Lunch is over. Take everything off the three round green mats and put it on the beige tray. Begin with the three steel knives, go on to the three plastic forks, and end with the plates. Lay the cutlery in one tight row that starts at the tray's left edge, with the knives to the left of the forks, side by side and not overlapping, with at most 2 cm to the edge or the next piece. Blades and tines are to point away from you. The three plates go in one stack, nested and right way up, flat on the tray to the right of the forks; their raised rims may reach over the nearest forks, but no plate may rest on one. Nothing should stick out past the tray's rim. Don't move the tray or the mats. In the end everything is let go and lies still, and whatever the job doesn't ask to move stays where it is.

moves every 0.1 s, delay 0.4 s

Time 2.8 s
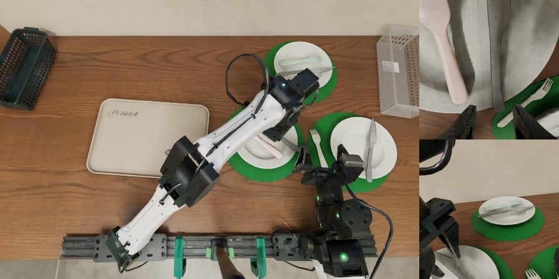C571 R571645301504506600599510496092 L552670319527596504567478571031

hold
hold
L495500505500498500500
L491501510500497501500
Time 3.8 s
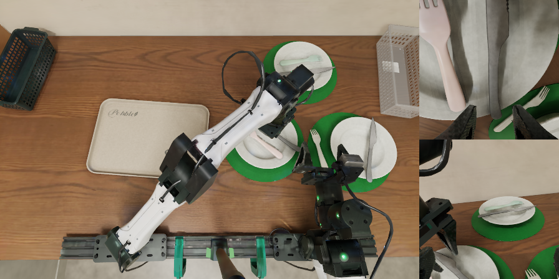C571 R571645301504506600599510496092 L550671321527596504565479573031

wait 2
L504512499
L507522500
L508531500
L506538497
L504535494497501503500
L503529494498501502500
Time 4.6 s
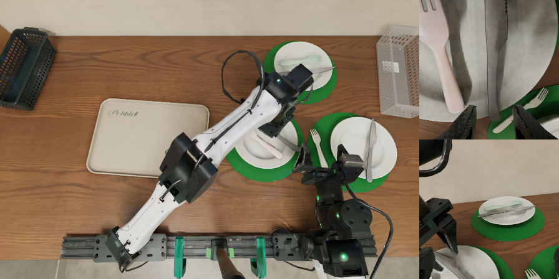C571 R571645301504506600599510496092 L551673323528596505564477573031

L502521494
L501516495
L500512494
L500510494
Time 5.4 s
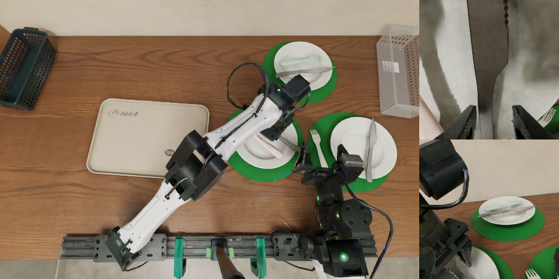C571 R571645301504506600599510496092 L554684324528596505564478573031

hold
hold
L500500500500500500495
L500500500500500500495
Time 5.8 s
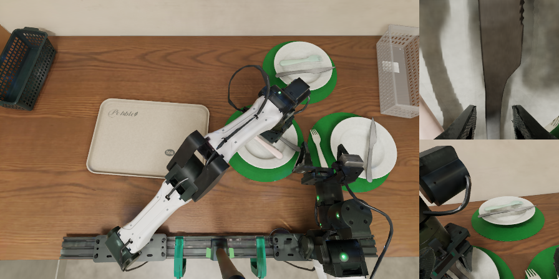C571 R571645301504506600599510496092 L554686322527596503565479573031

L500500500500500500490
L500500500500500500490
L500500500500500500490
L500500500500500500491
L500500500500500500493
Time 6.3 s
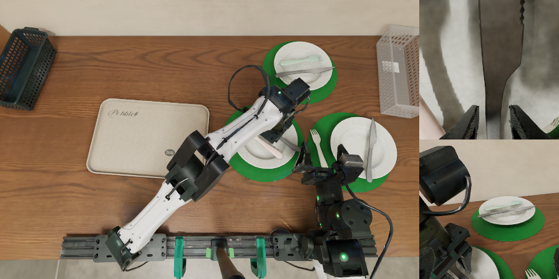C571 R571645301504506600599510496092 L554686322527596503565479573022

L500500500500500500493
L500501500500500500495
L500501500500500500505
L500496500
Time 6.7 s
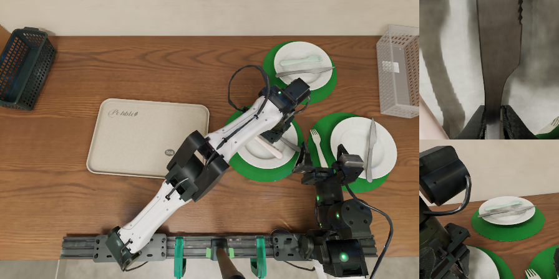C571 R571645301504506600599510496092 L554686322527596503565479573014

L501492501501500499500
L502481502502500497500
L504471503504500496500
L495461503504502496500
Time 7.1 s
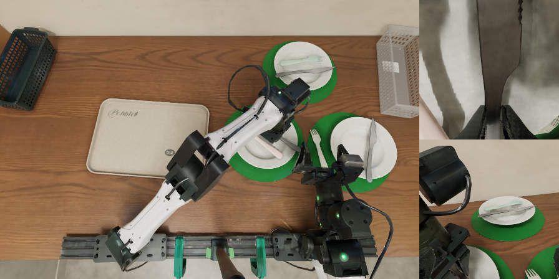C571 R571645301504506600599510496092 L554686322527596504565479573014

L486452503504505497500
L465446502504509498500
L449444506505513497500
L432451509505514497500
L425460510505516497500
L424470506505518497500
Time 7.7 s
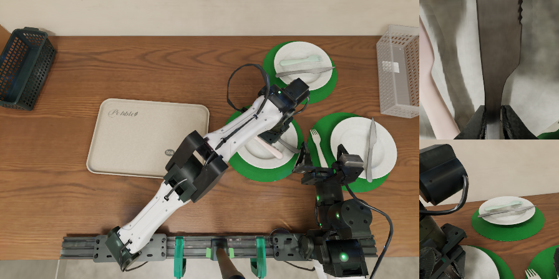C571 R571645301504506600599510496092 L550683320524597501568482571014

L427475504505519497500
L428477503505520497500
L428477503506520497500
L427477503506520497500
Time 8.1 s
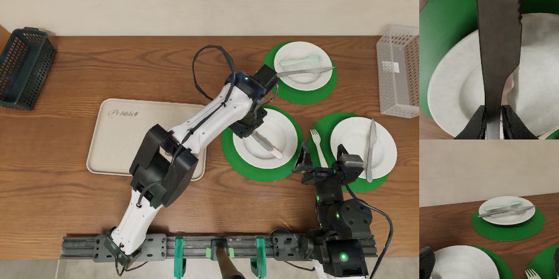C571 R571645301504506600599510496092 L524676321521598498575485564014

L426478502506520498500
L425480502506521498500
L425482502506521499500
L425483502506521499500
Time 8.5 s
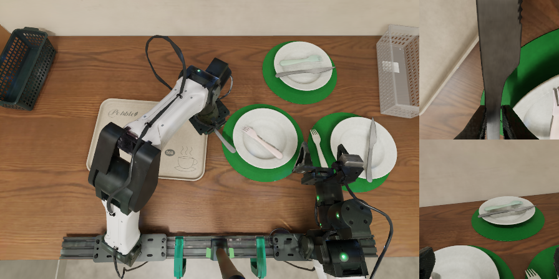C571 R571645301504506600599510496092 L498675322520598494583486554014

L424483502507522500500
L422484502507522501500
L421484501507522502500
L420484502507522503500
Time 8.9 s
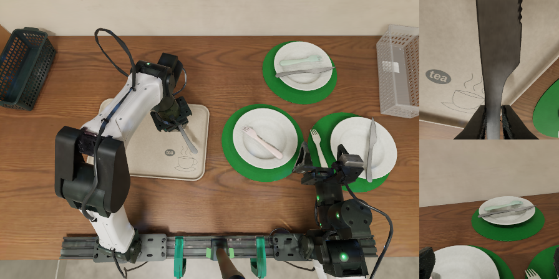C571 R571645301504506600599510496092 L475674322519598491589487544014

L419485505507522504500
L418489508508523505500
L418496508506523505500
L424510504504524505500
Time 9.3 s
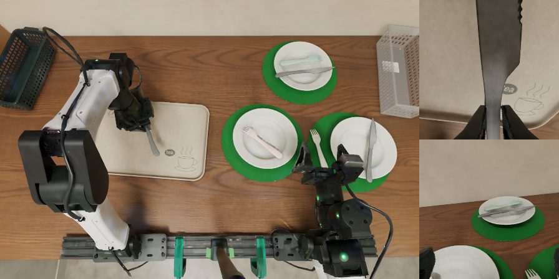C571 R571645301504506600599510496092 L446673320518598487595486530014

L431520503504524506500
L451527502503522505500
L468528502503519505500
L486524498499514502500
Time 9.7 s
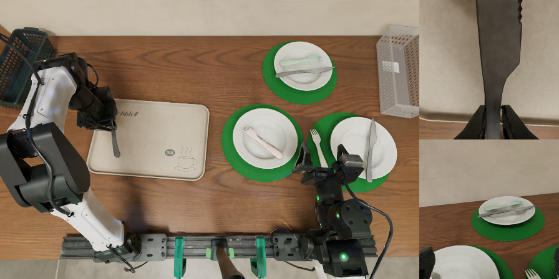C571 R571645301504506600599510496092 L421675320514598488598488514014

L495520492495509499500
L496516492495505499500
L496512494496503499500
L496508495498502500500
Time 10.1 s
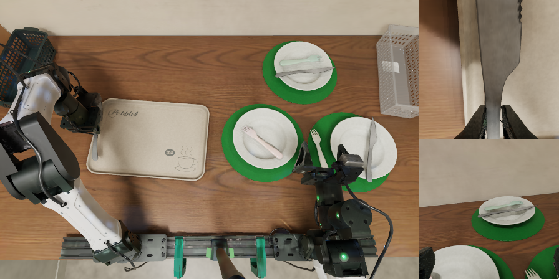C571 R571645301504506600599510496092 L409686321508599489600491496014

L496505497498502500500
L496501498
L495499499
L494497501
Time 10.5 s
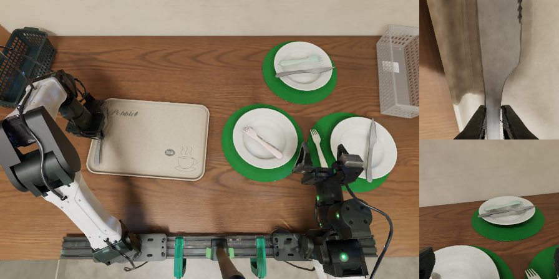C571 R571645301504506600599510496092 L410691319510598483599489494014

L494496502
L495496501
L494496501
L495496502
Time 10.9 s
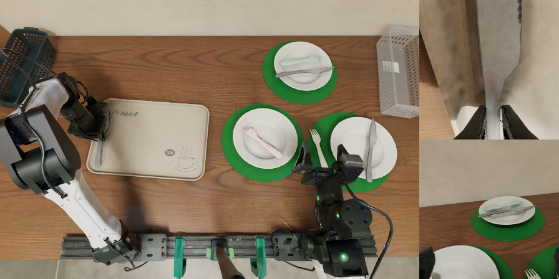C571 R571645301504506600599510496092 L410693318511598481599488494014

L495496502
L496496503
L497496503
L498496503
L499497503
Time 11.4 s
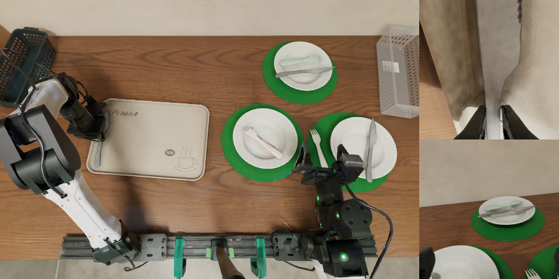C571 R571645301504506600599510496092 L409693318510598481599488492014

L499497502
L500498502
L500498501
hold
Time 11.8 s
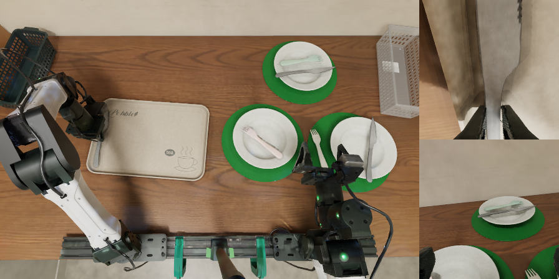C571 R571645301504506600599510496092 L409693318510598481599489492014

L500498501501499500514
L500498501501499500509
hold
hold
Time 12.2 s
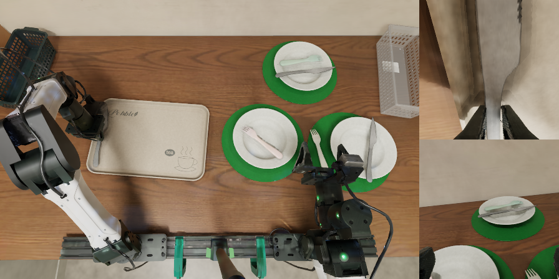C571 R571645301504506600599510496092 L409692319509598482599489492014

hold
hold
hold
L499492502502500501500
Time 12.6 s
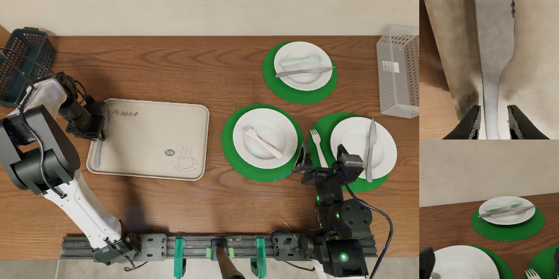C571 R571645301504506600599510496092 L409692319510598482599488492024

L498486504504500502500
L497479506506500503500
L497476507507500503500
L497476506507500503500
L497476506507500503500
R511504500495501501494 L491473500509498499500
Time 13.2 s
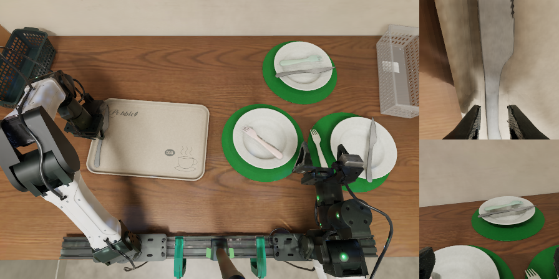C571 R571645301504506600599510496092 L408689320508599485599490492024

R522508499489502501494 L484470494510497496500
R536510498482502502487 L466471480513495491500
R540502498479498502490 L456474471516495487500
R545502500476495503483 L450481466518497485500
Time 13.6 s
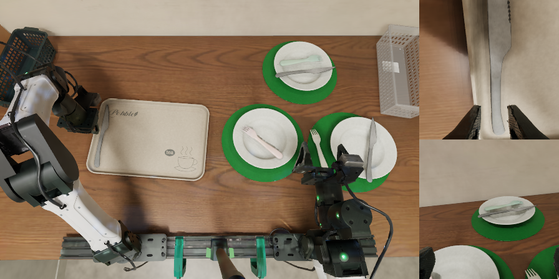C571 R572646301505507600599510495091 L407682322505600493600494492024

R547505502473492502487 L452486466519499484500
R552507504471492501481 L465490477518503486500
R561506505471493498486 L473492488517504489500
R566510507470495495480 L490500499512506491500
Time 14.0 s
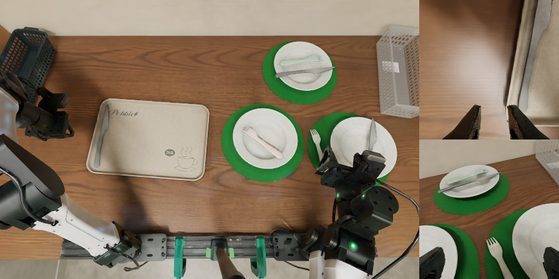C571 R590655298519535592596512476073 L391671313509599507600491503024

R568517506468497494486 L502507506507507492500
R557521506471499493486 L508510509504506493500
R546524505474501492492 L507510508503504494500
R529514503483501493500 L506510507502503494500
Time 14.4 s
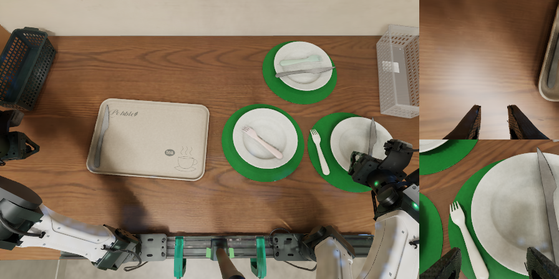C571 R610665298509574566594515470044 L375665302516595525598481507024

R517503503491500494500 L506510506502503494500
R511494503497499494500 L506509505501502495500
R508492505500498495500 L504505504501502498500
R506493506500498496500 L503502502
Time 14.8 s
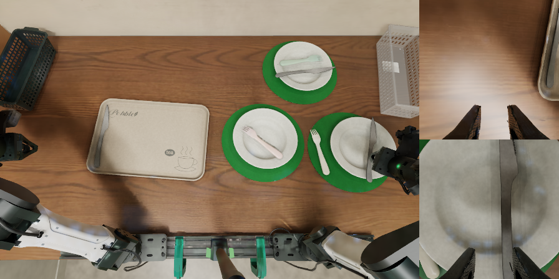C571 R623673298509589544594506468030 L375665302519595526598479503024

R505493506501498497500
R504494505501498498500
R503497503
R501499502
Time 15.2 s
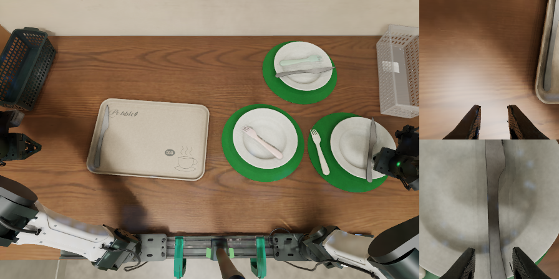C571 R625674298512591539594502466030 L376667303523593527597476501024

L501501499
L501501499
hold
hold
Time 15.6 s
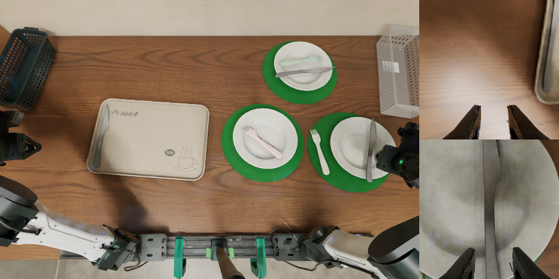C571 R627673299514591540595500468030 L376667304523593527597475501024

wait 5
R500509505
R500519509500498500500
R501526512
R499531509
R497530504
R495528499498502503500
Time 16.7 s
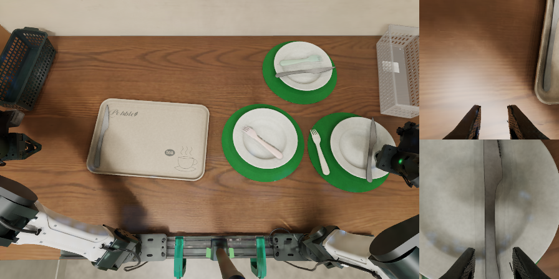C571 R627674300513591540595500469030 L376667304523593527597475501024

R495524496498503503500
R495520495498503503500
R494516493497502503500
R493513492497502502500
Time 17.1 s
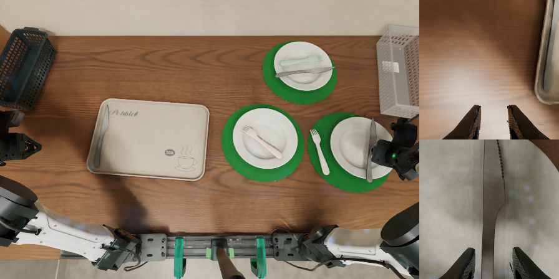C571 R629680306514590542596498472030 L376667304523593527597475501024

R494511492498502502500
R494511492498503502500
R494511491498503502500
R494511491498503502500
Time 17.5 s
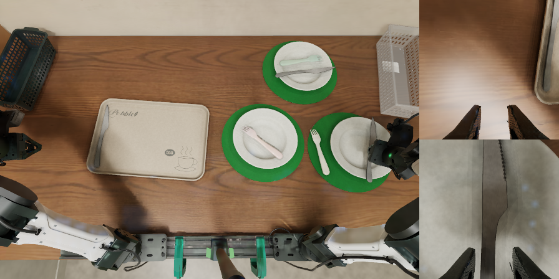C571 R629683307513590542596499472030 L376667304523593527597475501024

R496508493498502502500
R499504496
R500502498
R500502498
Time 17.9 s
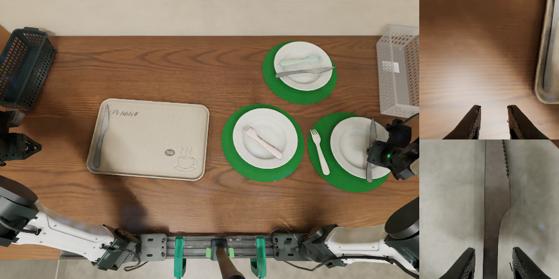C571 R628684307513590541596499471030 L376667303523593527597475501023

hold
hold
hold
R500500500500500500495
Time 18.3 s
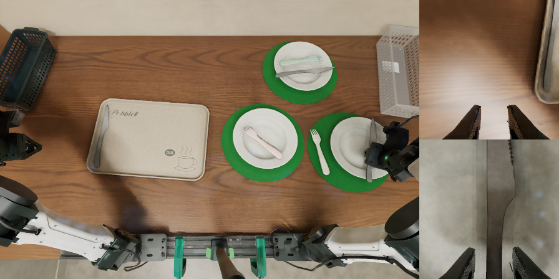C571 R627686305512591540595500470030 L376667303523593527597475501023

R500500500500500500495
R500500500500500500490
R501500500500500500490
R500500500500500500490
R500500500500500500492
R500500500500500500493
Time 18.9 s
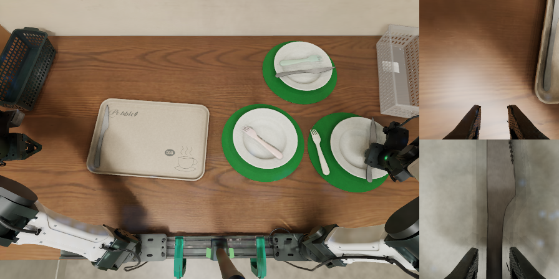C571 R627686305512591540595500470023 L376667303523593527597475501023

R500500500500500500495
R500500500500500500495
R501496501501500499505
R502492502502500498500
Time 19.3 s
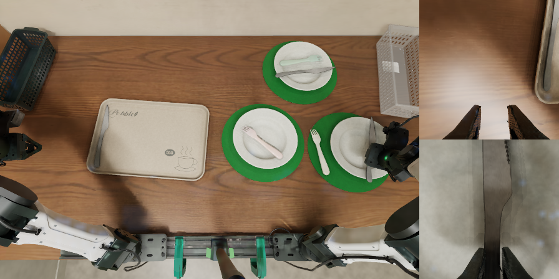C571 R627686305512591540595500470014 L376667303523593527597475501023

R504480504504500495500
R506469505507500492500
R497460503507500495500
R487454500506499498500
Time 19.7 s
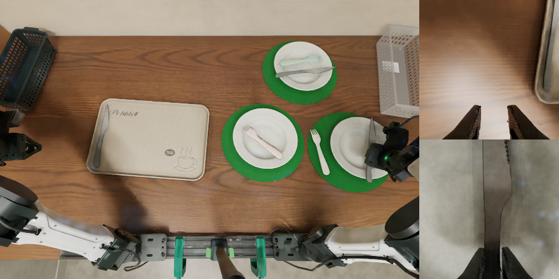C571 R627686305512591540595500470014 L376667303523593527597475501023

R463460500505498503500
R445462507507497504500
R428471510507497506500
R420481508506498509500
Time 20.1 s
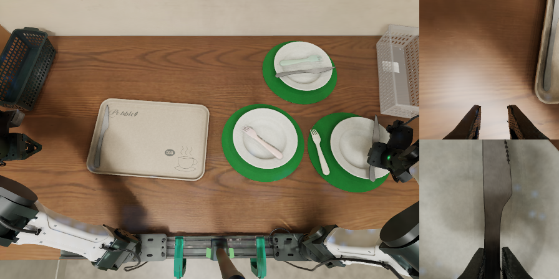C571 R627681304514590542595499470014 L376667303523593527597475501023

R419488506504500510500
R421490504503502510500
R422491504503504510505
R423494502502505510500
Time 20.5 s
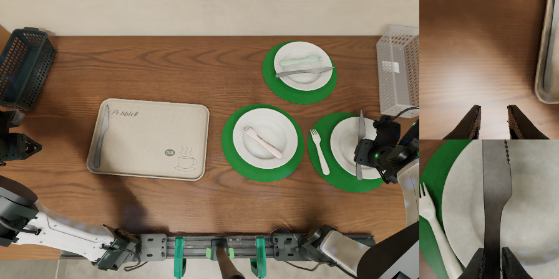C571 R608672305508589545597504476014 L376667303523593527597475501023

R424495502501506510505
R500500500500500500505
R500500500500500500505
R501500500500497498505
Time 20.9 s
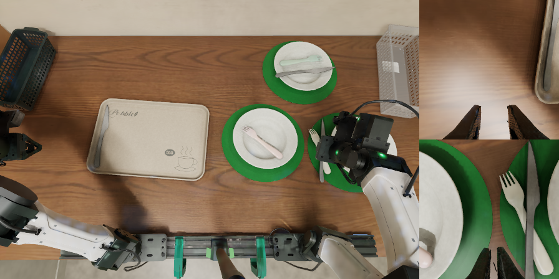C571 R575670308494588547598515484006 L376667303523593527597475501023

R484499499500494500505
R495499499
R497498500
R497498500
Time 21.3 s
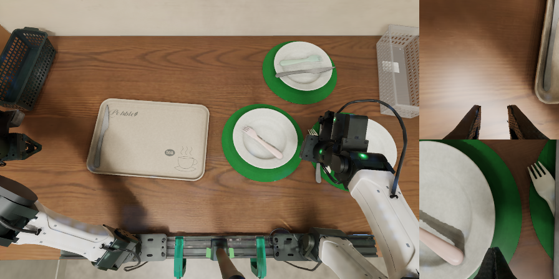C571 R570671308493589546597517482000 L376667303523593527597475501023

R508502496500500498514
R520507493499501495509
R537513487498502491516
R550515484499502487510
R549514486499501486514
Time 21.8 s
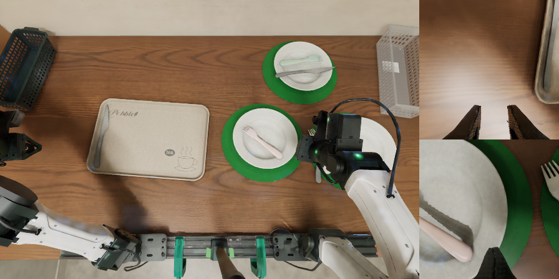C571 R568671308492589546597517485003 L376667303523593527597475501023

R543510487499499487508
R527503493500497490500
R515501496500497493500
R507498500501497495500
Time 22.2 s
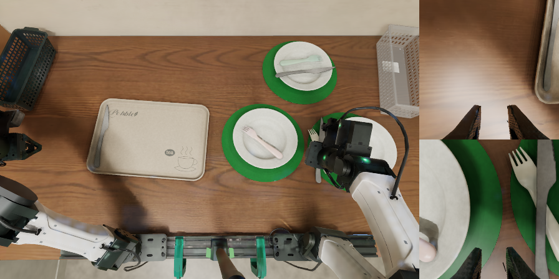C571 R579677303500591542597510479023 L376667303523593527597475501023

R506498500501499497500
R506498500501499497500
R506498499
R505498499
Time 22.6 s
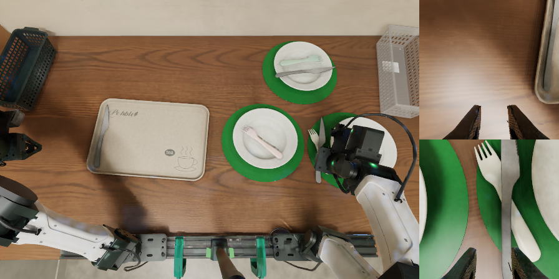C571 R586679301506591542598503480028 L376667303523593527597475501023

R503498500
R502497501
R501498501
hold
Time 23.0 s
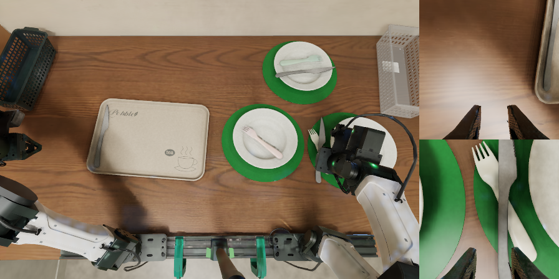C571 R587679301507591542598502481028 L376667303523593527597475501023

hold
hold
hold
R500502501500501498500
